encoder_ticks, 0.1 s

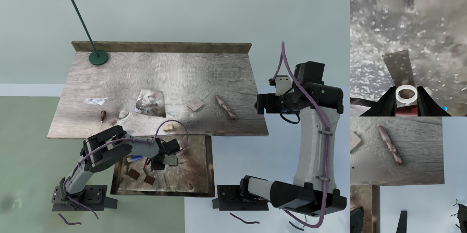R joints -13 75 91 -80 -5 -12, 275 -400 298, 45 -1 -90, 0 -100 1, 90. L joints -65 130 71 -31 -2 26, 163 27 -88, 3 4 -100, -100 0 -3, 20. Camera -80 -41 877, 47 -2 -88, 0 -100 2
1895,2906,3089,1139,1990,1909,90,1314,3532,2854,1692,2021,2341,20

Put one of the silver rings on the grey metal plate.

1895,2906,3089,1139,1990,1909,90,1314,3509,2858,1676,2011,2341,16
